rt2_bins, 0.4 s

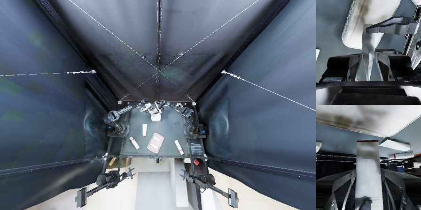R 214 63 147, -39 73 -56, -90 -44 4, 47. L 204 92 199, -5 -49 -87, 44 -79 42, 19. Camera -226 8 1254, 44 -1 -90, 1 -100 2

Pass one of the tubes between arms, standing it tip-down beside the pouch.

0 129 128 128 128 128 128 243 128 128 128 128 128 128 255
